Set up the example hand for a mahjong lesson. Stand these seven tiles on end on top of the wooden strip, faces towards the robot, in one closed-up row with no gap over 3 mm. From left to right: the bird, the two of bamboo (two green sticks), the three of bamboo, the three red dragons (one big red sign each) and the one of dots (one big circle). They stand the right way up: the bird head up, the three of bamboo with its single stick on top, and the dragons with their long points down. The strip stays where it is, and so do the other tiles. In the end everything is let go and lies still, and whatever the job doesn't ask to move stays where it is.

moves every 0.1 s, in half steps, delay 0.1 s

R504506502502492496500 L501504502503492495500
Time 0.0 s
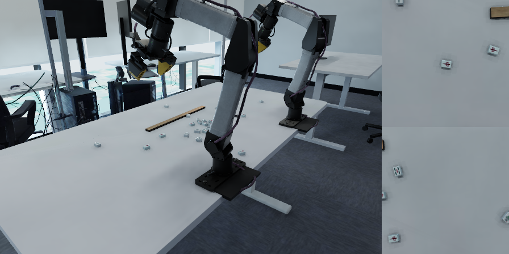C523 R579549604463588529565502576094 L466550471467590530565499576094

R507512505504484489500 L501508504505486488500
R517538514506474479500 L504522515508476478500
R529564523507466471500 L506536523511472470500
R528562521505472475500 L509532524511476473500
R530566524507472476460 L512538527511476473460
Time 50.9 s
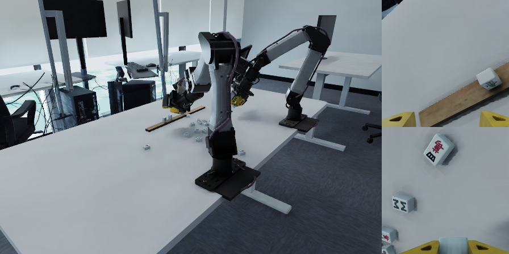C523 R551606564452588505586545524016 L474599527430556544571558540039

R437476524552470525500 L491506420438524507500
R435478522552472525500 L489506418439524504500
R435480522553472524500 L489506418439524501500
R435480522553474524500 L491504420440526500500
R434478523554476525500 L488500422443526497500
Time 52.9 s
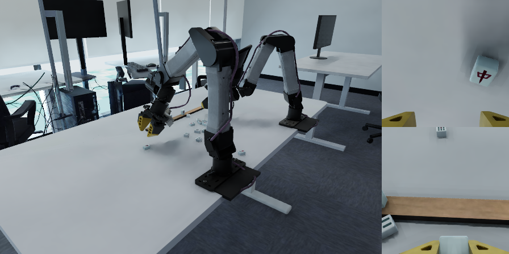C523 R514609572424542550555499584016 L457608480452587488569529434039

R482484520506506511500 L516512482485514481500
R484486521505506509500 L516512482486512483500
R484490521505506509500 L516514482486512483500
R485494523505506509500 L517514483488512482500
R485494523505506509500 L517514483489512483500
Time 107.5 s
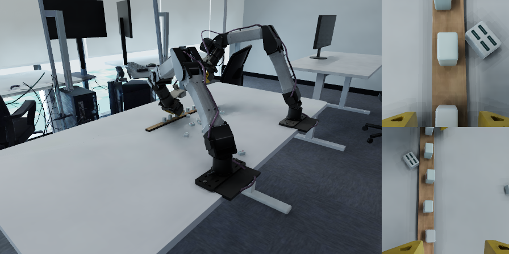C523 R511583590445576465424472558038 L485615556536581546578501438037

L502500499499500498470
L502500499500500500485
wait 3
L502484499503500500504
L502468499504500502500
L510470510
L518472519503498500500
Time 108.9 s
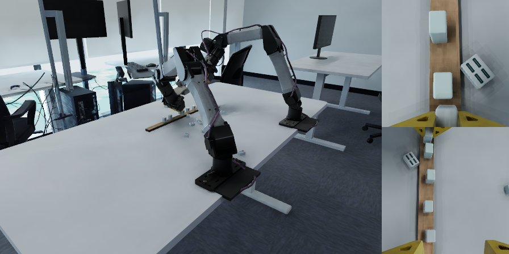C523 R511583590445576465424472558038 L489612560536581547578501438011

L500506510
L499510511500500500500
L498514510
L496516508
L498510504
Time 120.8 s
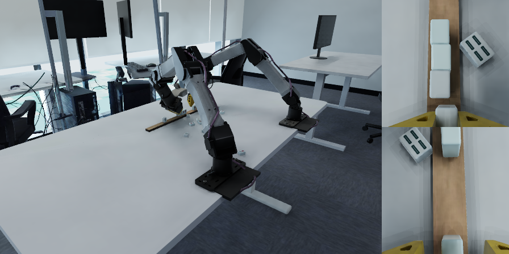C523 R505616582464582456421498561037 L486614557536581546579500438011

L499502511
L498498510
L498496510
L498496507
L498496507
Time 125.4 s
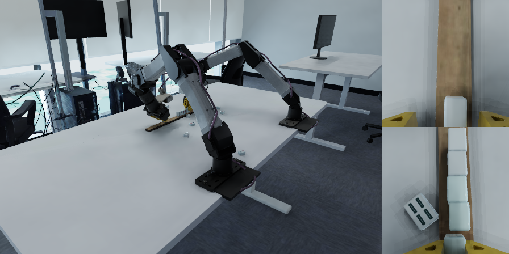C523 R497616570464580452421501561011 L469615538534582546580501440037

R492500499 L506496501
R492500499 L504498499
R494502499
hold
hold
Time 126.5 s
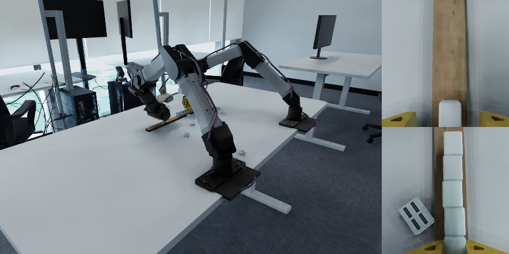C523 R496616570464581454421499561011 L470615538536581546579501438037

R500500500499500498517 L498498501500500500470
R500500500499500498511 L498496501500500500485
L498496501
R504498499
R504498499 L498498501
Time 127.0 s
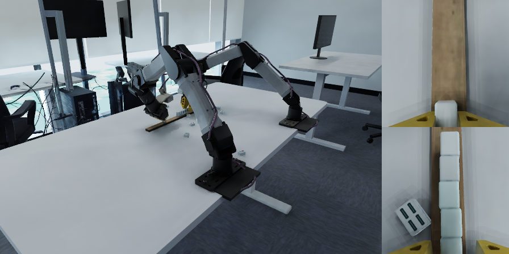C523 R496616571463581454421499561027 L470615538536581546579500438011

R503488500501500502500 L497480503504500502504
R504478502 L498464504507500505500
R508464509501502504500 L513460523508500506500
R513450515504504507500 L529456541508500506500
R525446534504502507510 L542458561508498506500
R538444549504500507510 L551462575507496505500
R549452571504500507506 L537470570507494505500
R561464580 L520478562504492505500
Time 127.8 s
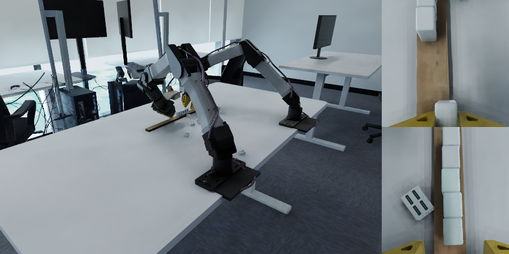C523 R499613576462581455421497562037 L481612547538580546576500435011

R563472570503500503500 L508492548501490504500
R547472539 L497504531500488503500
R539472525499494506500 L495520519497490503500
R533474525501492507500 L493526514494494502500
R533476525498492507500 L496526514495496504500
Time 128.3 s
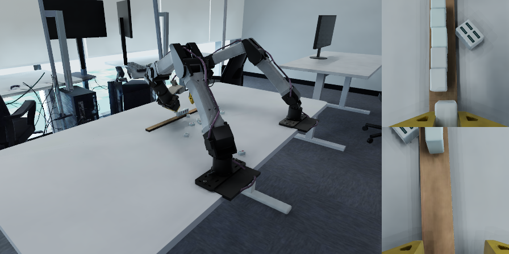C523 R507614588462582457422498563038 L483609552537579548578502437011

R534478526498494507500 L496522514497496503500
R528478518498496504500 L495516509498496504500
R519486505 L493516511498496504500
R514492491496496501500 L493518511498496504500
R511498491494498499500 L493520511
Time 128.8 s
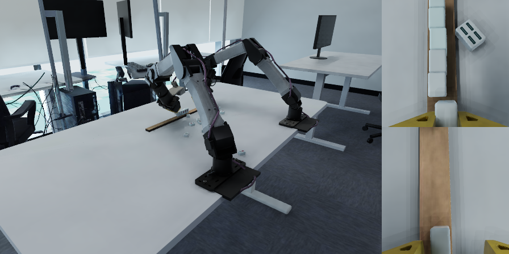C523 R510614593462582457421496561038 L484611553538580547578501437011

R510502490494498499500 L493520511
R510508490493498498500 L492520512498496504500
R510514490492498496500 L492522509495496504500
R510516490492498496500 L492524509495496504500
R510514490492498496500 L492520506495496504500
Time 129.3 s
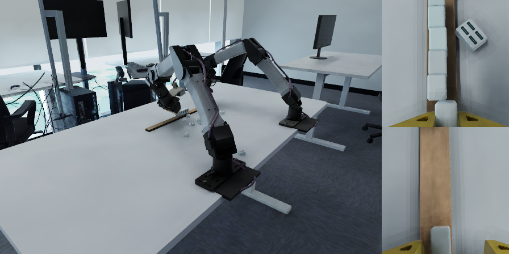C523 R510615592463582457421497561038 L484613554538580547577500437011

R508508491493498498500 L492514506497496503500
R508502491494498499500 L492512506
R508502491494498499500 L492512506498496504500
R508502491494498499500 L493514504497496503500
R509502492 L494512505
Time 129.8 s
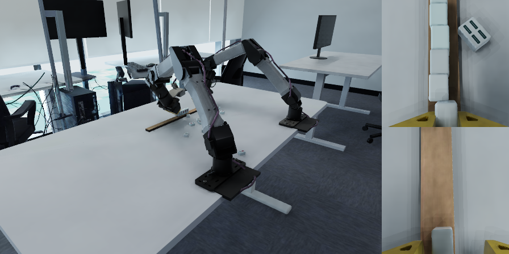C523 R510616592463582456421497561038 L484614554537580546578500437011

R508502494 L494508505
R506502495 L497502505
R503500497 L498498504
L498496504
L498496501
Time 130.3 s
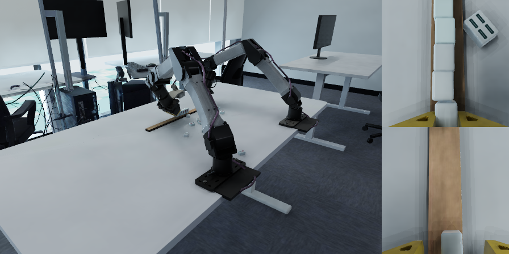C523 R511616591464581454420499561038 L483615554536581546579500438011

hold
hold
hold
R500498500500500500470 L500498500501500502517
R500498500500500500470 L500498500501500502517
R500498500500500500485 L500498500500500500512
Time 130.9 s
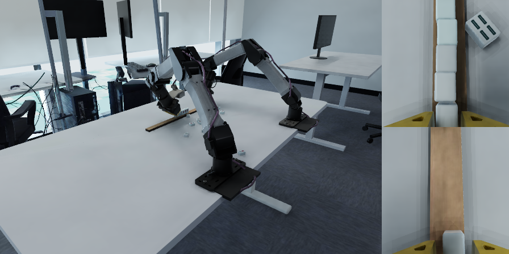C523 R512616591464581454420499561011 L483615555536581546579501438027

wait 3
R498482501503500503504 L502488496501500502500
R498466501505500506500 L499478496
R488462489505500506500 L494466489504498502500
R478460474505500509500 L489452483507496505500
R465458461505502509500 L481428474511494507510
R455460449505502509500 L475408469515492509510
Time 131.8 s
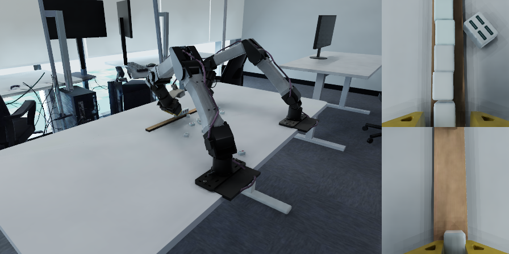C523 R511615588465581453420500560011 L484613553535581547579501438032

R461462465505504509500 L472420479514492507506
R459468469504506507500 L475426479512494508500
R460472473505508506500 L483440483511494507500
R463472481506508508500 L492454484507496505500
R462476482506506508500 L491464486505498503500
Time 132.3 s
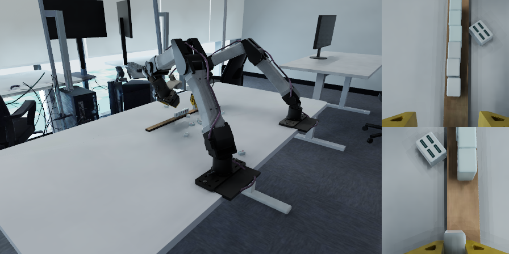C523 R506615579465580452420501560011 L480602550530579553581508442037

R463480484505506506500 L492474491
R463482486505506506500 L495480491
R468482495508506506500 L495482491
R469488500508504506500 L496482493
R472496500507502505500 L496482493
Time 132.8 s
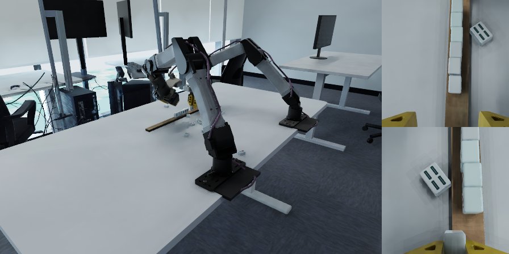C523 R503614574465580451420502560011 L479600550529579554581509442037

R473496504508502506500 L496482493
R474506503507502505500 L498486494
R478514502506502501500 L502494496
R480518504
R482518507 L504506499
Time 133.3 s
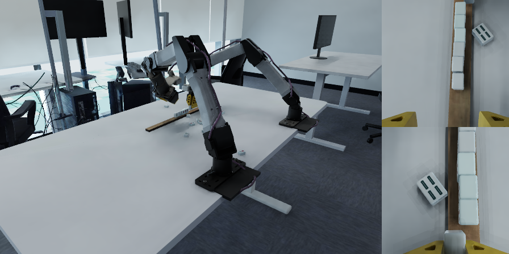C523 R501614573465580451420501560011 L478597549528578555582511443037

R484512508506504501500
R484506508507504502500
R485506507507504502500
R485506507507504502500
R485506507507504502500
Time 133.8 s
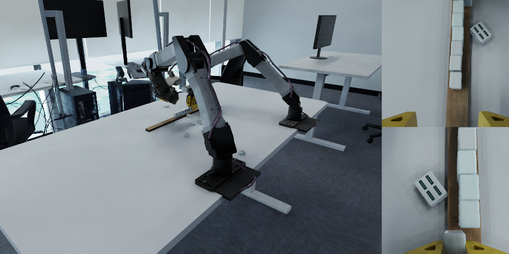C523 R501615573465580451420502560011 L478597549528578555582510443037

R485504507505502503500
R487504506
R491504505
R494500505
R494498502
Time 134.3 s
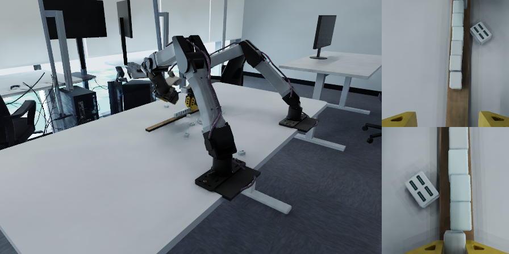C523 R500616574464581453420500560011 L478597549528578555581511443037

R496496501
R498498501
hold
hold
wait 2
R502502499499500498517
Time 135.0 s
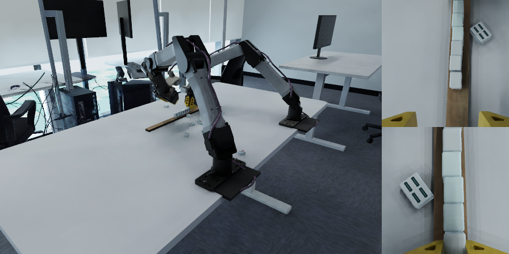C523 R499616574464581454420499561011 L478597549528578555581511443037

R502500499499500498517
R502500499499500498511
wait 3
R503490500501500502500
R503480500
R508466506501502504500
R511452514504504507500
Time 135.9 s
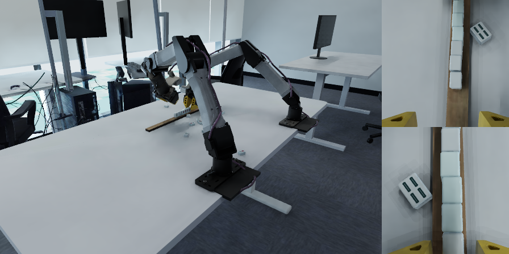C523 R499616574464581454420499561027 L478597549528578555581511443037

R518428524505508512510
R525404531507510515510
R523390538508510519506
R519392539509510521500
R516426523506506513500
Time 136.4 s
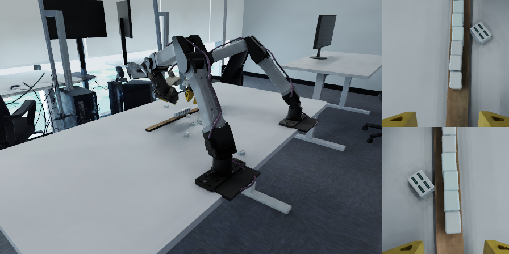C523 R501606578458580457423493563037 L478597549528578555581511443037

R513458510504504507500
R513480503
R511484501
R510480502
R508478504
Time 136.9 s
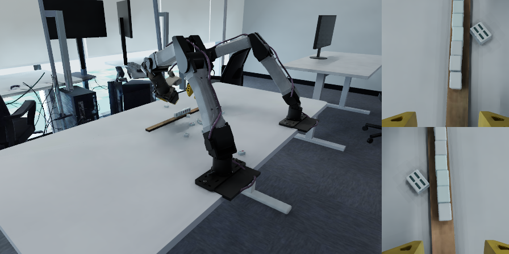C523 R502602579455579458424491564038 L478597549529578555581511443037

R507476502
R504478505
R501486504
R501498504
R500506503
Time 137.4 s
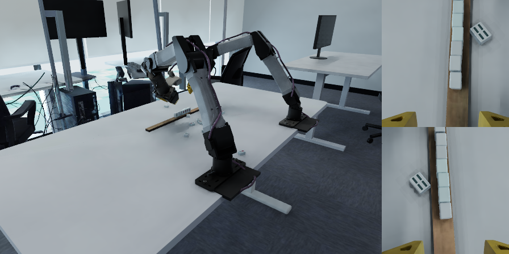C523 R503598580453579459425488565038 L478597549529578555581511443037

R500506500
R498506501
R498506501
R498504501
R498504501
R498504501
R498504501
R498504501
R498504501
R498504501
R500504500
R500504500
R500504500
R500504500
R500504500
R500504500
R500504500
hold
hold
R500504500
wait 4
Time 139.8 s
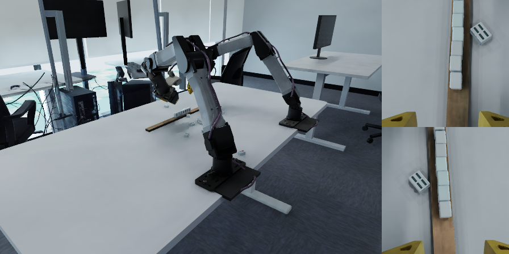C523 R503598580453579459425489565038 L478597549529578555581511443037

done
